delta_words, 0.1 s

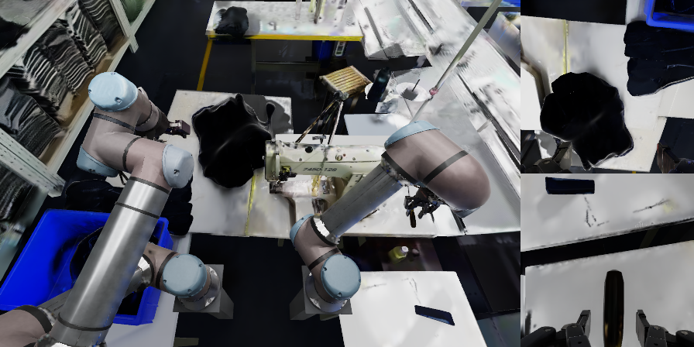R 710 1075 483, -8 94 -33, -98 0 22, 50. L -280 581 529, 1 89 46, -100 1 -1, 87. Camera 1097, 0 83 55, 100 0 0

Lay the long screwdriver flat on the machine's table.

R up 7 open 20
